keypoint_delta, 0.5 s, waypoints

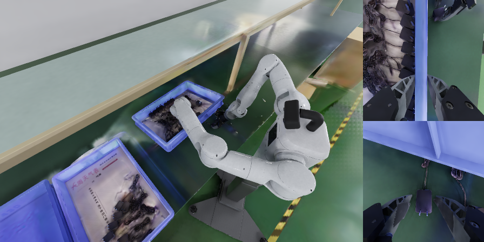R 257 971 710, -44 88 17, 41 2 91, 56. L 28 864 592, 16 98 9, 71 -5 -70, 23. Camera 999, 0 79 61, 100 1 0

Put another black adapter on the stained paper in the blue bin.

R501503500522502551477499449 L500500500484502517516499485
